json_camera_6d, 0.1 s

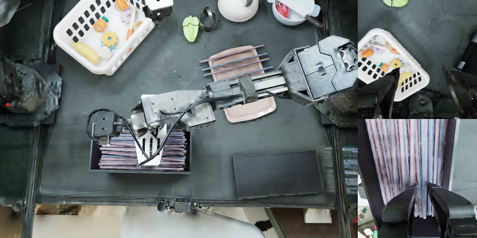R -61 49 698, -9 26 96, 2 -96 27, 12. L -54 -243 623, 3 20 98, 26 94 -20, 61. Camera 838, -3 -21 -98
{"right": {"position": [-0.061, 0.049, 0.698], "rotation": [-0.995, -0.043, -0.085, 0.019, -0.963, 0.267], "gripper": 0.012}, "left": {"position": [-0.054, -0.243, 0.623], "rotation": [0.965, -0.260, 0.027, 0.260, 0.945, -0.199], "gripper": 0.061}}

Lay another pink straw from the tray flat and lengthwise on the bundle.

{"right": {"position": [-0.059, 0.039, 0.661], "rotation": [-0.994, -0.046, -0.101, 0.018, -0.963, 0.270], "gripper": 0.012}, "left": {"position": [-0.054, -0.244, 0.623], "rotation": [0.965, -0.260, 0.028, 0.260, 0.945, -0.198], "gripper": 0.061}}
